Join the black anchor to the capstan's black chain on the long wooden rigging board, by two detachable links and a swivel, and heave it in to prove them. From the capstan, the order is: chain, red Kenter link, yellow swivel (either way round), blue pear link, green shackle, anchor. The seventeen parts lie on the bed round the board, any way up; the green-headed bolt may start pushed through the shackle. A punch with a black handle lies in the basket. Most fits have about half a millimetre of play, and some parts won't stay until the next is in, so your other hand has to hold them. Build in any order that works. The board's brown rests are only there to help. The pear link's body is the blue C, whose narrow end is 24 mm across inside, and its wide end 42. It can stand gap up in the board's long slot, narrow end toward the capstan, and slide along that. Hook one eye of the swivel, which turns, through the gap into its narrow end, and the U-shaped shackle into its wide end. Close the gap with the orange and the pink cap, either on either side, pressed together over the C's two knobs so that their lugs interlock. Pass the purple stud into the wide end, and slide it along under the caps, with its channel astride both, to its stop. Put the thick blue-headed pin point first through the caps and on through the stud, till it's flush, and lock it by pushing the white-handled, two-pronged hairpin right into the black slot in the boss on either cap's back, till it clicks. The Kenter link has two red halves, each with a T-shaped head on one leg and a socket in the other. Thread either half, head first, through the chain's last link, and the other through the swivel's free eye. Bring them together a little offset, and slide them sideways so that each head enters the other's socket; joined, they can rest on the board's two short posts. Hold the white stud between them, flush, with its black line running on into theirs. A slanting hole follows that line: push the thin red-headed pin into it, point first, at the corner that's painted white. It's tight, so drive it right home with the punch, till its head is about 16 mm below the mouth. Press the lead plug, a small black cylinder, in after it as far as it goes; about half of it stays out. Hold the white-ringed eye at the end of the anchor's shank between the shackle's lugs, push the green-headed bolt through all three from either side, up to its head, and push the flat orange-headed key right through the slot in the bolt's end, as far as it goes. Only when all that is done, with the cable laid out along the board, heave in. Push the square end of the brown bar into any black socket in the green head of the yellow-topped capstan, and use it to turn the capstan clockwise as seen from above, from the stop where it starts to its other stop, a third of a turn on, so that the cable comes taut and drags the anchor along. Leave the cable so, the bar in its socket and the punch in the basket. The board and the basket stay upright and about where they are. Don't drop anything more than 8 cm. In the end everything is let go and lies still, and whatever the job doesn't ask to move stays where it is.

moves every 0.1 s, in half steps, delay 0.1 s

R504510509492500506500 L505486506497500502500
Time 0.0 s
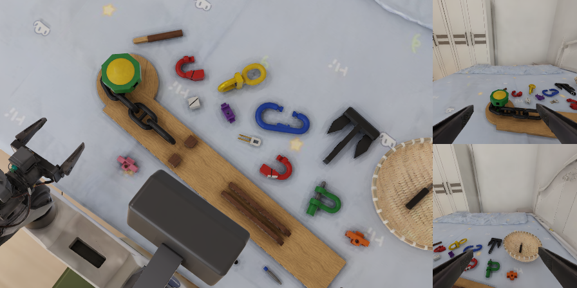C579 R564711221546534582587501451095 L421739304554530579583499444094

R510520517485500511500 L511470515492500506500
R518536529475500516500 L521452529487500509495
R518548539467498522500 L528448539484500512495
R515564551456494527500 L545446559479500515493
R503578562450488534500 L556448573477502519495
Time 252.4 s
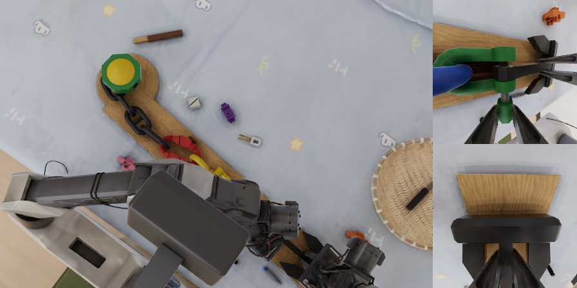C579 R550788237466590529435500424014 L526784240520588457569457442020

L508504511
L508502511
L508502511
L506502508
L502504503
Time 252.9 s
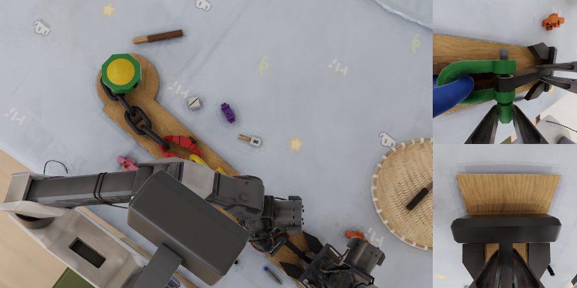C579 R550788237466590529435500424014 L528784242520588457569457442020

hold
hold
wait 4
R500502500 L505502506
L507502510
L506502508
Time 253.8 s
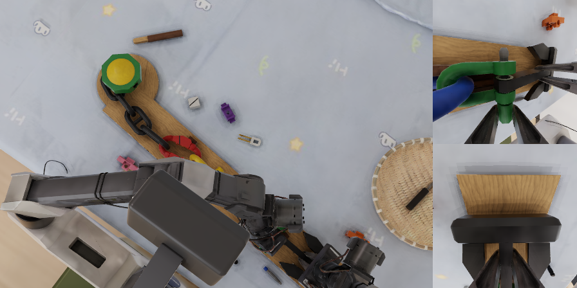C579 R550788237467590529435500424014 L528784242519588457569456442020

L502502503
hold
hold
R500502500498500501514
R500500500498500501509
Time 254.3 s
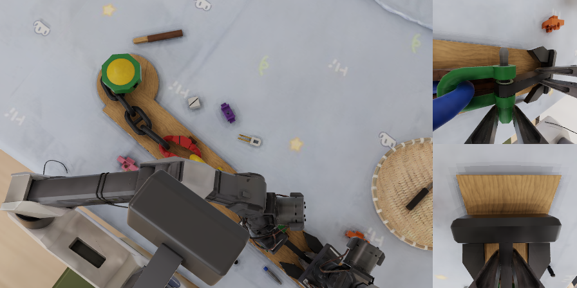C579 R550788237466590529435500424016 L529784242520588457569456442020

R502502499500500500506
R504502502
hold
hold
R506488495
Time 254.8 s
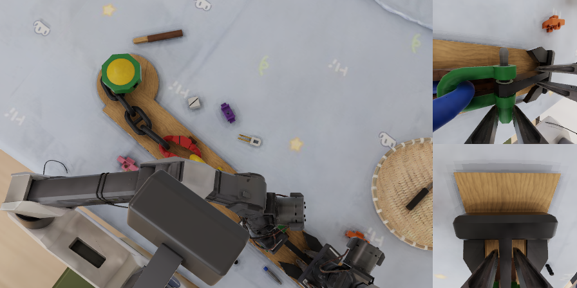C579 R549788237466589529435500424023 L529784243520588457569456442020

R511474492
R519458491
R521448492
R521452495
R519460499
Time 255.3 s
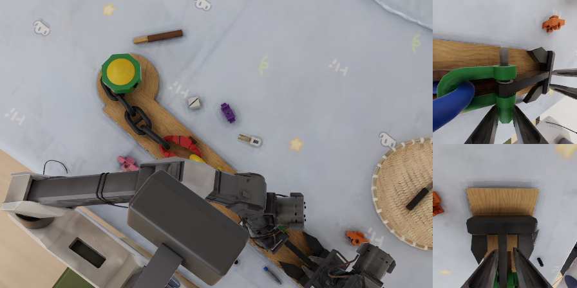C579 R553780233465590527436498424023 L529784243520588457569456442020

R512476499
R507490502
R502496503
R502498503
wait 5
L500500500499500498514
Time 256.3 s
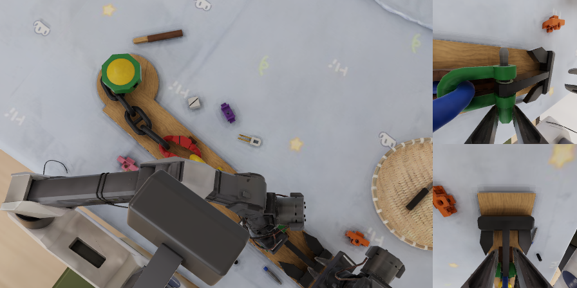C579 R554777233466590528435499424023 L529784243520588457569456442020

L500498500499500498510
L498500501500500500507
hold
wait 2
L496488505
L493478510
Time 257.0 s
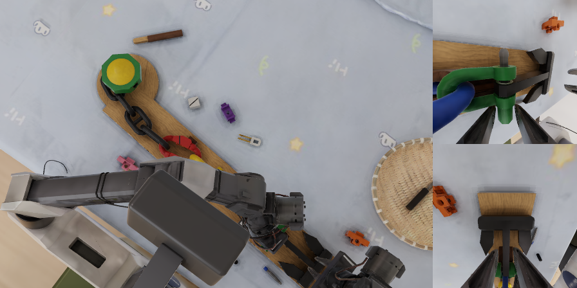C579 R554777233466590528435500424023 L529784243520588457569456443030

L492466516
L494458519
L496462518
L499468516
L499480508
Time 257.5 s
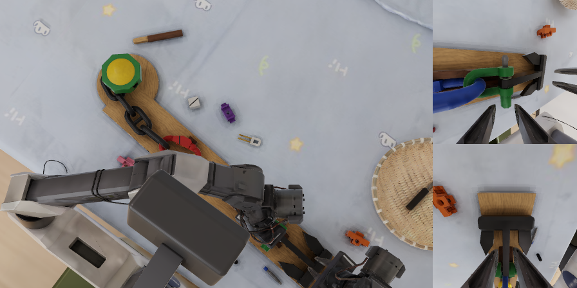C579 R554777233466590528435500424023 L527776247519588457569457442030

L502490503
L500498500
hold
hold
hold
